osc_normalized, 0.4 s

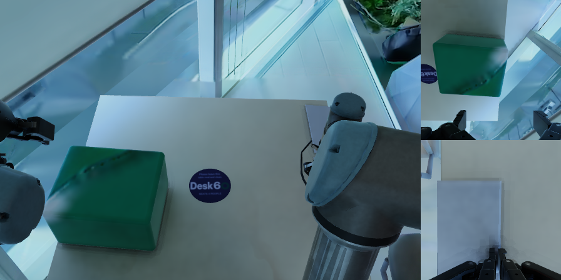R 550 -318 22, 0 0 -100, 4 100 0, 7. L 377 344 425, 48 1 -88, 1 100 2, 88. Camera -120 13 975, 66 -1 -75, -2 -100 0

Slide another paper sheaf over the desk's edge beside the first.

[-0.002, -0.002, 0.000, 0.000, 0.000, 0.000, 1.00, 0.000, 0.000, 0.000, 0.000, 0.000, 0.000, -1.00]
